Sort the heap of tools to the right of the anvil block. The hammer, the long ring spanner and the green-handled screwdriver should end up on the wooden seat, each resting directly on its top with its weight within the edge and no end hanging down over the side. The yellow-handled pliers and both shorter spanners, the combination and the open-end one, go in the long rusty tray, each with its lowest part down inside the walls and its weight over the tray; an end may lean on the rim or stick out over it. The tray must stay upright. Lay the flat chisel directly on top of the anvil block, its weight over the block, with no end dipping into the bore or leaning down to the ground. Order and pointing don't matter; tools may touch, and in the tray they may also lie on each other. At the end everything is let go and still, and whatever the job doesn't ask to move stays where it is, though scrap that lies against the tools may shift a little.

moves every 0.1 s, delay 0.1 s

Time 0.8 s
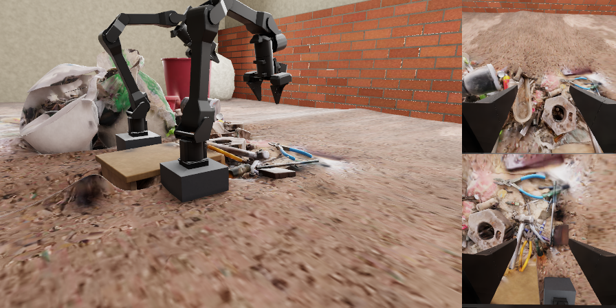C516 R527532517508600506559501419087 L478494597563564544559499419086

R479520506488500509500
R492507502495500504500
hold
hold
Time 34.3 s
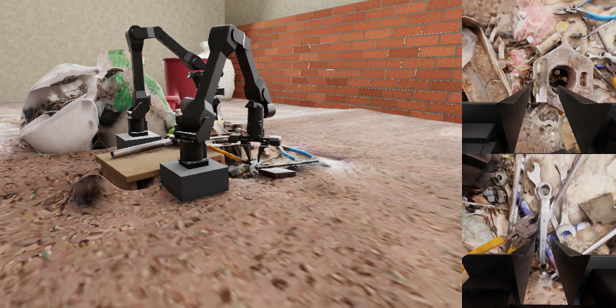C516 R520583516500600497597500475026 L480553584533594510533498406046

R499504500
R500504499
R500505499
R500505500
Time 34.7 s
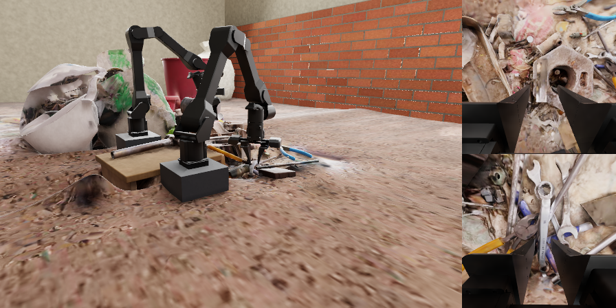C516 R520585516500600497597500475026 L480553584533594510533498406046

R499505500
R500505499
R500503499
hold
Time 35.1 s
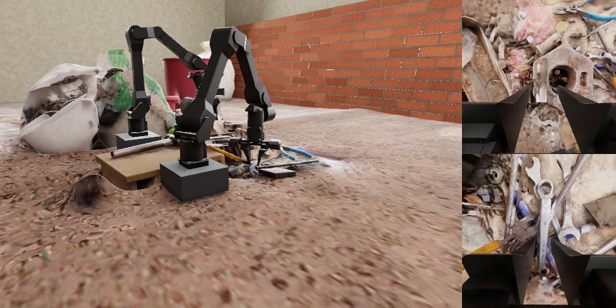C516 R520586516500600497597500475026 L480553584533594510533498406046

hold
hold
R499500499500500500473
R499500499500500500473
R500501499500500500485
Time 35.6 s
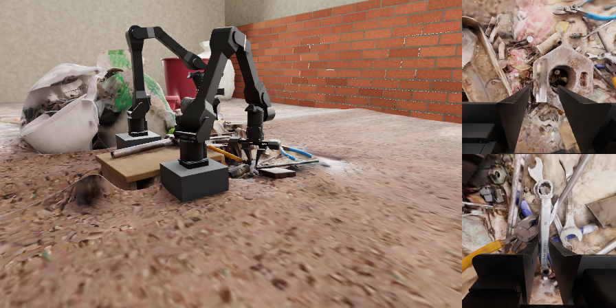C516 R519586516499600497597501475014 L480553584533594510533498406046

R501501499500500500487
R501501499500500499487
R501501499499500499487
hold
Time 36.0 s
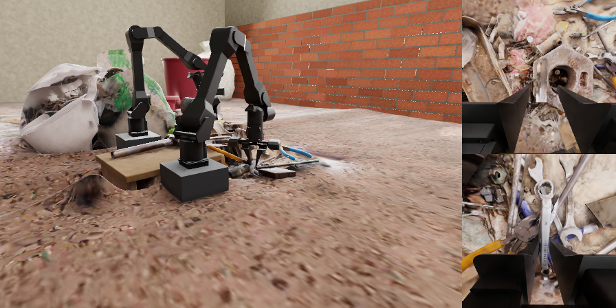C516 R519586516499600497597500475014 L480553584533594510533498406046

hold
R502481499500508500490
R501461499500516500490
R497446502500521499490
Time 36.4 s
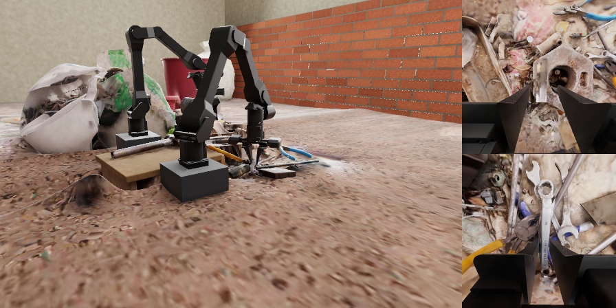C516 R520579516499600497594499465014 L480553584533594510533498406046

R490443503500520500490
R477447500501520500490
R464453494500520500490
R475474496500512500490
